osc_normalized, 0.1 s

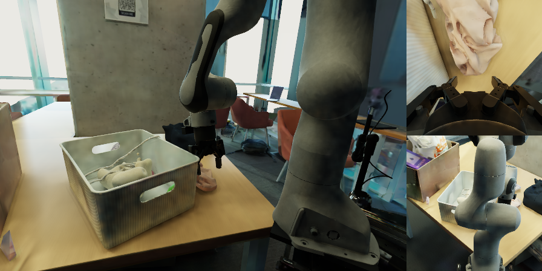R 313 -90 76, -22 9 -97, -40 -92 0, 85. Camera 17 513 415, 45 -84 -30, -87 -49 5

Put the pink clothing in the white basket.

[-0.015, 0.005, -0.029, 0.000, 0.000, 0.000, -1.00]
